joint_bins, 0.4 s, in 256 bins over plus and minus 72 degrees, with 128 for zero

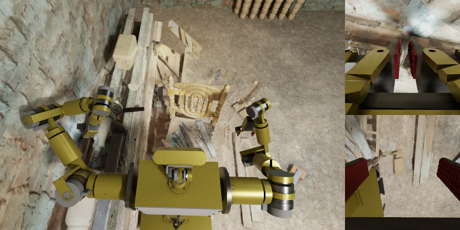R joints -58 84 -109 115 24 -143 -146, 409 -436 288, -1 -2 -100, -2 -100 2, 83. L joints -34 57 153 110 -130 -150 -10, 278 483 540, 13 54 -83, 97 11 22, 11. Camera -151 12 1445, 52 2 -86, 3 -100 -1

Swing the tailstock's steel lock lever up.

128 128 128 128 128 128 128 255 128 128 128 128 128 128 129 124
